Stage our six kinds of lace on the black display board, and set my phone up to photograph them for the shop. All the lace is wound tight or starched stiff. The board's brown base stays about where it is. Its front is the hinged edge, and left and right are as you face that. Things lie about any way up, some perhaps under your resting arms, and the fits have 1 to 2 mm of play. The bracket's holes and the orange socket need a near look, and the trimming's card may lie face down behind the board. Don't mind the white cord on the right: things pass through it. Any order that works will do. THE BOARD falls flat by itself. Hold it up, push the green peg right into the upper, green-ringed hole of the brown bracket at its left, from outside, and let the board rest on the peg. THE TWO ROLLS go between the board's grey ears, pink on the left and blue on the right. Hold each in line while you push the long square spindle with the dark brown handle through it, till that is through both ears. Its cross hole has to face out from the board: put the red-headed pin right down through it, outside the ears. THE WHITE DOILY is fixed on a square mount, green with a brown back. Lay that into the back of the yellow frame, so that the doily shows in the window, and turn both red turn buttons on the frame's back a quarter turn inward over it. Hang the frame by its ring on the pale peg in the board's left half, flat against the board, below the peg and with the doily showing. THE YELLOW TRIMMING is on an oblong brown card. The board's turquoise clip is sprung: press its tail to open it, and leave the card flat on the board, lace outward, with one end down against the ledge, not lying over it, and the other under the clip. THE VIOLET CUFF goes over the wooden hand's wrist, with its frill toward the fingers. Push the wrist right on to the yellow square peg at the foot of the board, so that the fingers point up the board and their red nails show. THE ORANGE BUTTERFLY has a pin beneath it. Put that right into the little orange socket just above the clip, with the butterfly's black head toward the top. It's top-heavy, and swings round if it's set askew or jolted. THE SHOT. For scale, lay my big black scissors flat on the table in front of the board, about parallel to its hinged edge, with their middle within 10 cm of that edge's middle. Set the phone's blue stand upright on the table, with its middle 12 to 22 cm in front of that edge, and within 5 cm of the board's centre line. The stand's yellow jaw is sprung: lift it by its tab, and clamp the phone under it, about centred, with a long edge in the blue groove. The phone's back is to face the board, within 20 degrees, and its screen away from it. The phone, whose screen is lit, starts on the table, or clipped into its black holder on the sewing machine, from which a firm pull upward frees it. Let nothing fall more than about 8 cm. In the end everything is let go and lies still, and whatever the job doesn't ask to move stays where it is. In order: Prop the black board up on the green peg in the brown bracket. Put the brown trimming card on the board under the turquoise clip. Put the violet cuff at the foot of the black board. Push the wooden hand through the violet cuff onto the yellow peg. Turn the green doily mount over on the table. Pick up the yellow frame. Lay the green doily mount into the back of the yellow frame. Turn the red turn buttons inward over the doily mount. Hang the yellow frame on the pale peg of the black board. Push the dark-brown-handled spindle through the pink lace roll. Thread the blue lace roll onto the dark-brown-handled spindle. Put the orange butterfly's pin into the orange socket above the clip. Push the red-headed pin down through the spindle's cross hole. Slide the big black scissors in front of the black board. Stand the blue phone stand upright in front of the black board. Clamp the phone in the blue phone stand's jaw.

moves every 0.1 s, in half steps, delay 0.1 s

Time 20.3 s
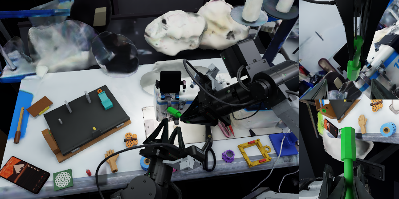C555 R522631329426567502567574495009 L515635329526482595569572494047

L470522498479486480500
L462520495472484468500
L454516494469480459500
L452512494467480455500
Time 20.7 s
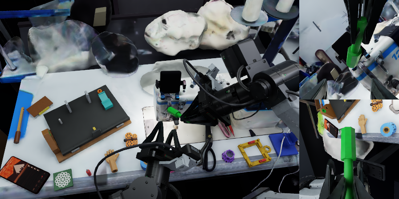C555 R522631329426567502567574495009 L512637328521489597575566492047

L450518494467478457500
L450524494465478459500
L452528494465478461500
L452528494467478461500
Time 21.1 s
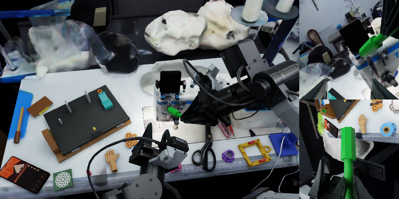C555 R522631329426567502567574495009 L506637327512500599588546489047

L450530492467478461500
L449530490467478463500
L449530490467478461500
L446530492467476461500
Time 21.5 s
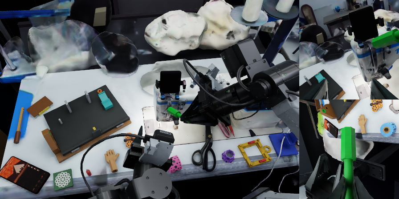C555 R522631329426567502567574495009 L501638326507514599596525490047

L446534492467478463500
L451532490465480463500
L453530488465480461500
L455526486465482459500
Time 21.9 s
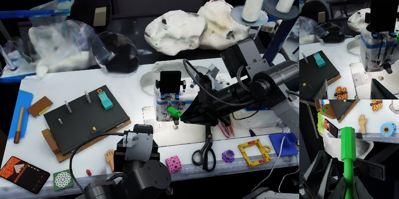C555 R522631329426567502567574495009 L493640325501528596600504498047

L459528485465482461500
L461528485465484461500
L463524483467486459500
L465520483467488457500
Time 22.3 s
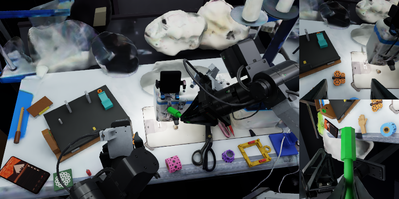C555 R522631329426567502567574495009 L486642324497543590598484511047

L473516482469492459500
L483514481471496460500
R488508497506496502491 L491514481473500462500
R475516492509492507491 L495514484475502466500
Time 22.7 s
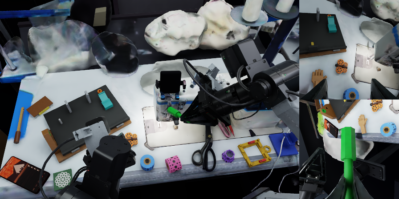C555 R522631329426567502567574495009 L477644322496556583590466527047

R449532486515482513491 L499512486474506468500
R433540481521476518491 L503514488474508468500
R443526489521482518491 L509512493480510476500
R436518493524480524491 L509512491482510474500
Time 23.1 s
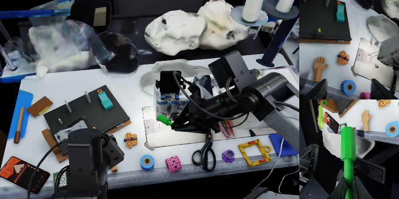C555 R516638326424565498565576504009 L472645320499565576580455539047

R430516494528478528491 L505510490480508470500
R441514491522480524491 L497506492484502477500
R435514489524478526491 L497506492482504472500
R429514490526478528491 L499508490480506468500
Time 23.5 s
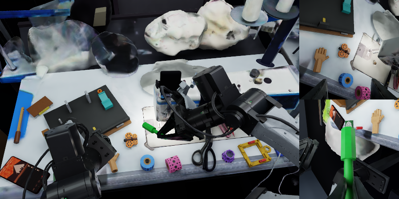C555 R507643324419559495557580518009 L470646320506572570573449546047

R437514489522480524491 L493504489484502475500
R433518489522478526491 L497506490482502471500
R426520492526476528491 L499508486480502468500
R437520489520478524491 L495502488484500473500
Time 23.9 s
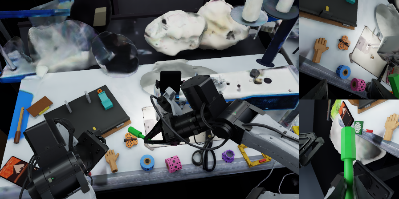C555 R498647322415552492547583531009 L466647319515576563563444554047

R433524487522476524491 L493506489480500470500
R429518486528474528491 L495506486480498468500
R439516485526476526491 L495504486482498472500
R443518485524478524491 L497504486484498473500
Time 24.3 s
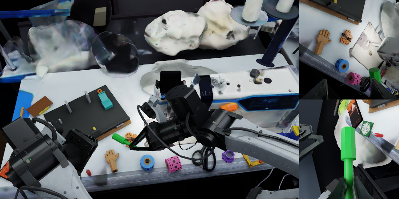C555 R488653320412545485536583541009 L462648318523580556552441562047

R449510488524480524491 L501502486486498475500
R449510486522480524491 L499500488486496475500
R457512485520482522491 L501498488488498479500
R471508488515486517491 L507498491491500483500
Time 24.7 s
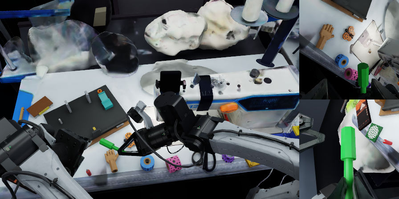C555 R480657318410540481526582551009 L459649318530581551543441568047

R477504488515488515491 L511500491493500487500
R479502488513488513491 L515498493497502492500
R479508486511488511491 L513498493497500492500
R481512486509488511491 L512498495499500492500
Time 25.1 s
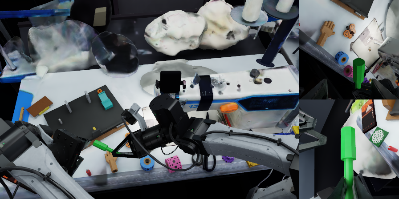C555 R476657318409536479519581556009 L459650317532581549541441570047

R481510488509488511491 L512498495499500492500
R487506489509490509491 L510502497498500494500
R493504489507492507491 L508504499
R497500490507494507491 L506506500
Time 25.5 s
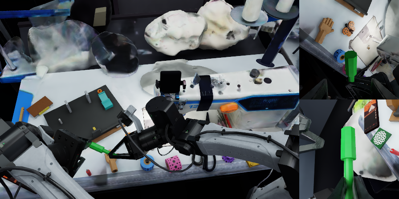C555 R474659318409534477515580558009 L460649317534580549540441570047

R497500490506496504491 L506508502
R497502490506496504491 L504508500
R499502490504496504491 L504508500
R501504492 L504508500
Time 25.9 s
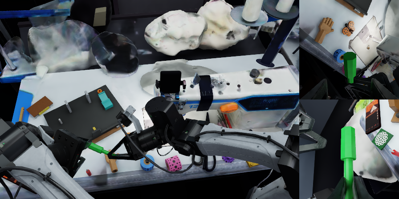C555 R473659317409533476514579559009 L460649317534580549539441570047

R500504496 L504508500
L504508500
L504506502
L502504502
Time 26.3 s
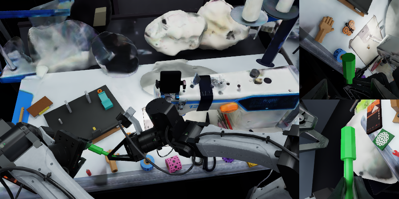C555 R473659316409532476512579560009 L460650317535580548539441571047

hold
hold
hold
hold
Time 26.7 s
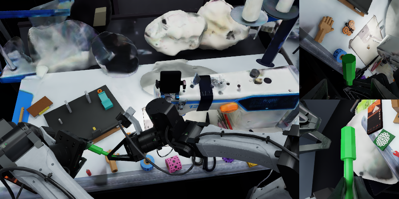C555 R473659316409532476512579560009 L460650317535580549538441571047

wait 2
L504508504
L507516509
L509522513
L507522517
L503520518502496500500
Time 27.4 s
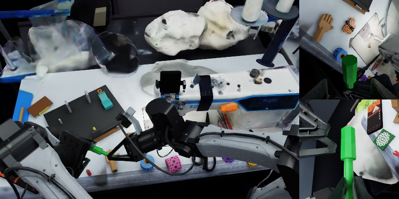C555 R473659316409532476512579560009 L463653318536580547539441571047

L501516516
L499514516
L499512514
L499512514
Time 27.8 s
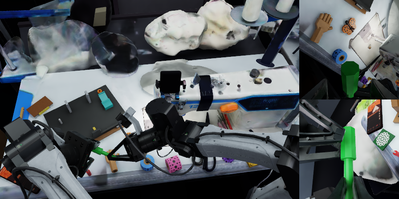C555 R473659316409532476512579560009 L464656320537580548538440571047

L499512512
L497510510
L495506508
L494502506
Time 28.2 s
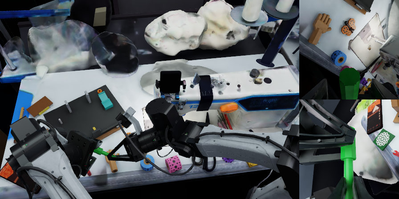C555 R473659316409532476512579560009 L465658321537580548537440571047

L496500504
L496500502
L496500502
L496502500
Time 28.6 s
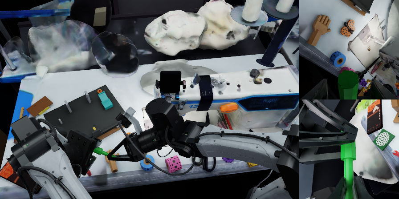C555 R473659316409532476512579560009 L465658322536579549537440571047

L496502500
hold
hold
hold
L498502498500500500460
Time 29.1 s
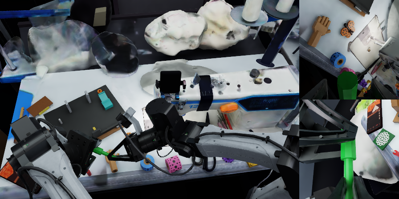C555 R473659316409532475512579560009 L464658322536580549537440571047

L498500500500500500460
L500500500500500498480
L502500500500500498491
L500500500500500498491
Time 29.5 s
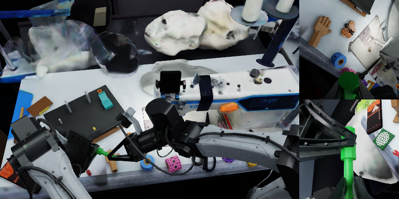C555 R473659316409533476512579560009 L464658322535580549537440571016

L502500500500500498491
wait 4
R500500500500500500532
R500500500500500500532
R500500500500500500524
hold
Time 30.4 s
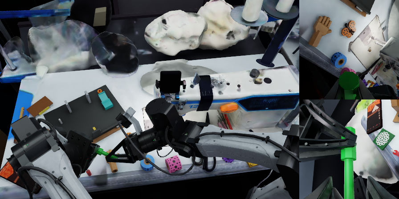C555 R473659316409533475512579560039 L464658322536580549537440571016

hold
hold
R514496503
R526492506
R553482514
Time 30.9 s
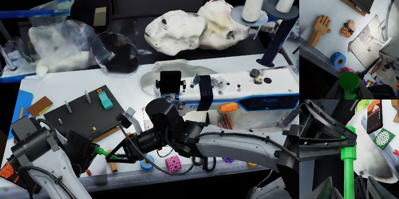C555 R474659316409533475512579560040 L464658322536580549537440571016

R575466520
R563462515506500504500
R536472501508496505500
R515492491504494500500
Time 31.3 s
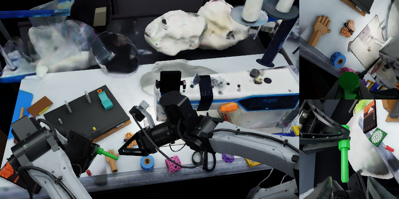C555 R482656320408532477514580559040 L464658322536580549537440571016

R499502508508500497490 L476508502500492500490
R490504527514508495490 L453516506502484500490
R478506548521516494494 L429524508502476498490
R469504566527522492500 L419528514504474500490
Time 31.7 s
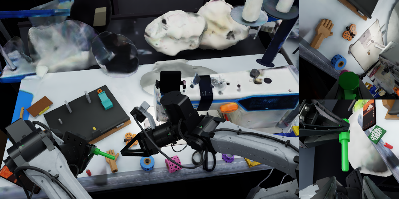C555 R483658320409535477515579560031 L461660322534579550532440574016

R464502575531524492500 L410528517506472502490
R471496562526520496500 L433520515508480505490
R471498564529520494500 L431520515508478505490
R469500568529522494500 L424520516508476503490
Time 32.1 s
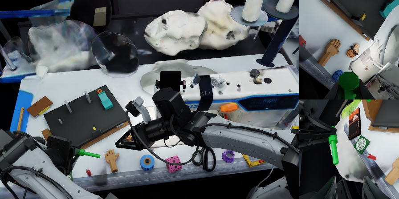C555 R479661328410541488524573564031 L449665323528579555520439577016

R460498579533524493500 L410526517508470501490
R469494566529520494500 L429520514506476502490
R468494570531522494500 L429520514508474503490
R466494574531522494500 L421518516508472503490
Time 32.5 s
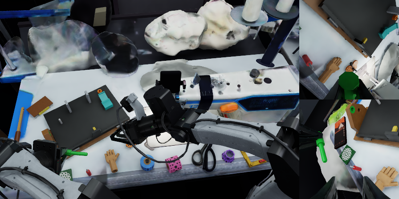C555 R474664336412547499534565568031 L438669324522578559510438578016

R457498581533524493500 L406526517508466501490
R466494570528520496500 L425520514506474500490
R466494570530522496500 L422518516508474503490
R464492575533524495500 L417518515508472503490
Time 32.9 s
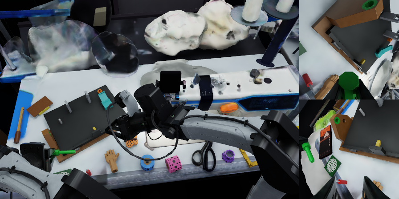C555 R470668343415551511543557570031 L428673326514576563498437577016

R453494585535526493500 L402524516508466501490
R462488571530520496500 L421516512508472503490
R466492572529522494500 L417512513508472505490
R466492574531524494500 L411512515510470505490
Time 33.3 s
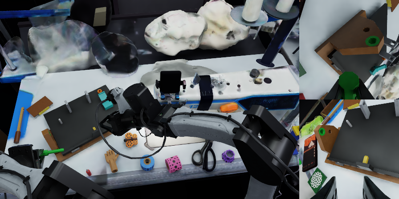C555 R464671351419554522551547572031 L417678327507575566486436575016

R457494581533526493500 L398520516510466503490
R467492568529520494500 L413512513508472503490
R470496572529524492500 L409506515509472507490
R468496580533526491500 L400502516511470509490
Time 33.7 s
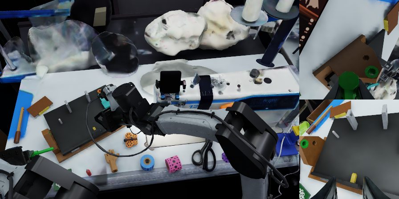C555 R459674359424556534559538571031 L408683328501574567474435572016

R464496579533526491500 L396502516511468509490
R463506581535530487500 L412504523509470509490
R463510587537536483500 L427500532509470509490
R474500574533530487500 L444492528507476511490
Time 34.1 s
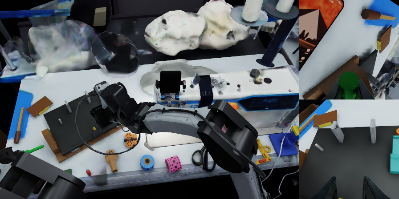C555 R453678368432556547568525569031 L398687330493571570464433565016

R480504571531530486500 L460492521503484510490
R488504569529530484500 L477496512501490508490
R484502571529530486500 L483500507500492506490
R487508561523524488500 L490502505498494506490
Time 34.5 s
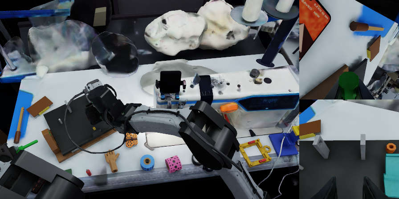C555 R448681377441553561577512563031 L394686333487569571462430561016

R492508550517520489500 L492502505498494506490
R495504544515516491500 L493500507497496508490
R495498540513514493500 L492498505497496508490
R500494530510512495500 L488494505499496508490
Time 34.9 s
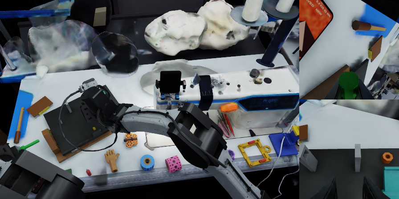C555 R445685382448551568581505558031 L395687334488570571460431561016

R502494526508508497500 L490492505499494508490
R504496524506508496500 L493492507499494510490
R502498526506506496500 L494494506499496510490
R502500530506506496500 L490488505499496510490
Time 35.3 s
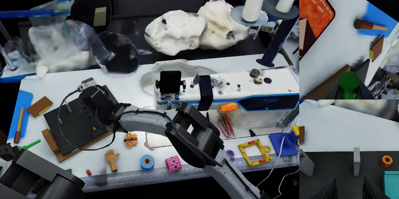C555 R444685384449551569582504557031 L396688334488570570459432561017

R504502530506506496500 L482482503499496512490
R504502530504504496500 L482480503499496512490
R504498526504504496500 L482480503501496512490
R504494524504504498500 L482480505501496512490
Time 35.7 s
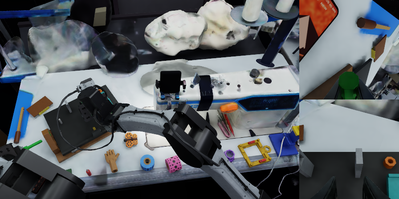C555 R443687384449552569581503558031 L396689334488571570459432561017

R504492522504504498500 L484482505501496510490
R504494520504504498500 L488486503501498508490
R504494520504504498500 L492492503
R505494518504504498500 L496496502
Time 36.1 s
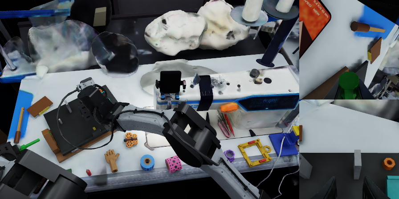C555 R443686385450552569582502558031 L395687334484570570461431561017

R505496516504504498500 L498496502
R505496512
R504498506
R504498504
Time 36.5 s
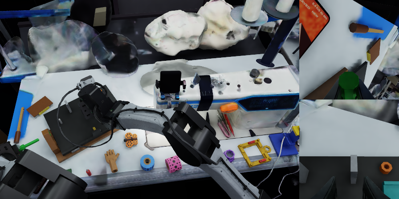C555 R443686387450551570582501557031 L394687334484570570461430561017

R502500502
hold
hold
hold
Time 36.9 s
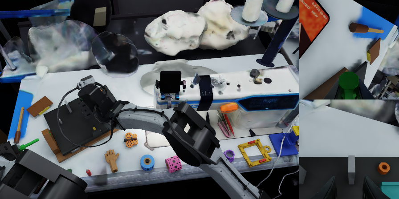C555 R444686388451551571582500557031 L394686335484570570462430561017

hold
hold
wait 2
R495504508
R491510515
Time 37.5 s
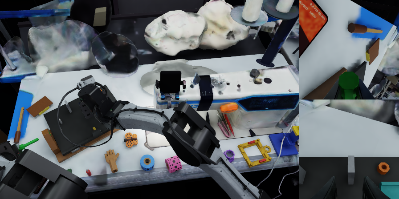C555 R444686388451551571583500556031 L394686335483569570462430560017

R488516519500502500500
R495520518
R497518516
R499514514
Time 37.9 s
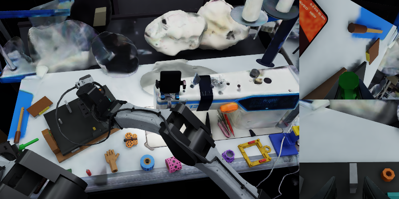C555 R442688390451550572583501556031 L394686335483569570462430560017

R497510514
R497510514
R497510512
R497508508
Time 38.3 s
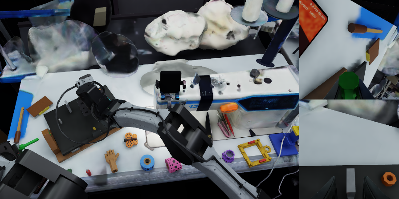C555 R441689392452550572583501555031 L394686335483569570462430560017

R500506502
R500504500
hold
hold
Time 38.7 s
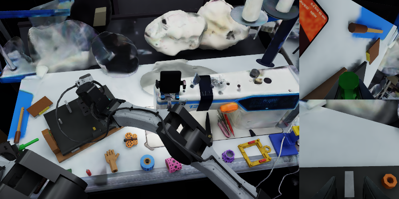C555 R441690393452550572584500555031 L394686335484570570462430560017

R500502498500500500495
R500502498500500500495
R500502498500500500494
R500502498500500500494
R500502500500500500494
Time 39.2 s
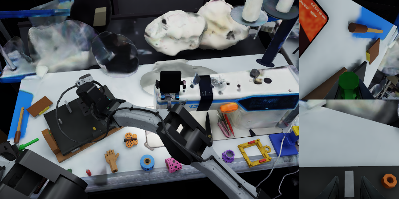C555 R441690393452550572584500555024 L394686335484570570462430560017

R500502500500500500494
R500502500500500500494
R500502498500500500494
R500502500500500500494
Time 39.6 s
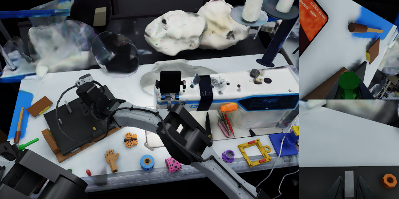C555 R441690393452550572584500555016 L394686335484570570462430560017

R500502498500500500495
R500502500500500500495
R500502500500500500495
R500502500500500500495
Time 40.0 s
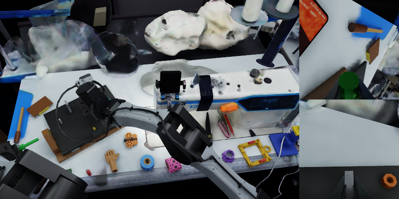C555 R441690393452550572583500555008 L394686335484569570462430560017

R500502500500500500495
R500502500500500500495
R500502500500500500507
hold
hold
